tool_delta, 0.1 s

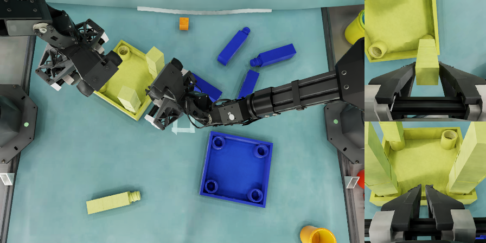R -73 627 217, -70 55 46, 55 0 84, 4. L -214 553 242, 0 100 1, -64 0 -77, 30. Camera 668, 1 98 21, 100 -1 0

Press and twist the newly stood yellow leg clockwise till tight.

R488502501499497499501 L497507510496500523489
